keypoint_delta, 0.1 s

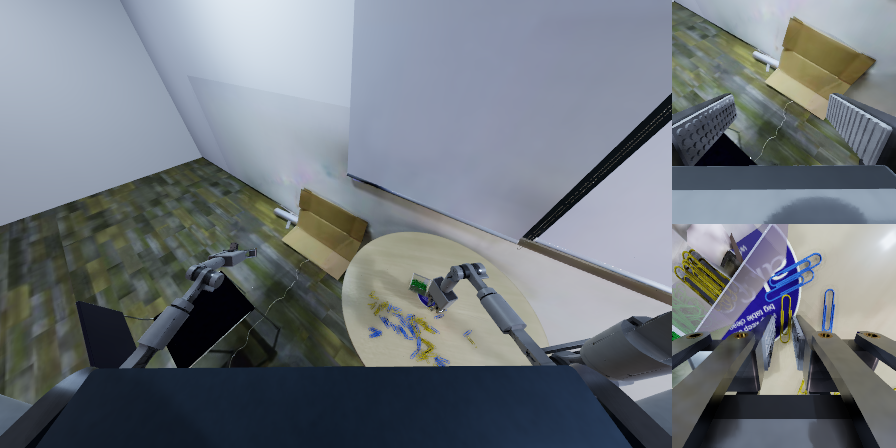R 441 887 353, 11 99 5, 26 2 -96, 17. L -431 720 554, 3 65 76, 100 -3 -1, 81. Base. Camera 904, 0 70 71, 100 1 0

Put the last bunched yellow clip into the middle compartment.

R500500500501500496499500504 L500500500500500500500500500 B500500500
